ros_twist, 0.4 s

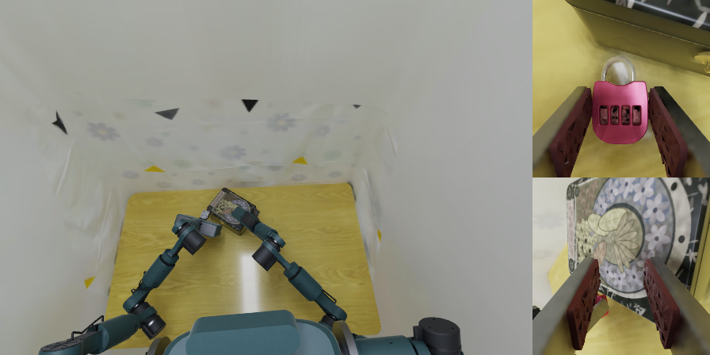R 480 38 107, 57 44 -69, -38 -60 -70, 24. L 478 174 54, 34 -14 -93, -37 -93 0, 31. Camera 63 -34 1166, 48 -3 -88, -8 -100 -1

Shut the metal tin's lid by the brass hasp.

right_twist: {linear: {x: -0.008, y: 0.014, z: 0.000}, angular: {x: -0.01, y: -0.02, z: -0.02}}
right_gripper: {position: 0.024}
left_twist: {linear: {x: 0.055, y: 0.020, z: 0.086}, angular: {x: -0.15, y: 0.03, z: -0.44}}
left_gripper: {position: 0.020}
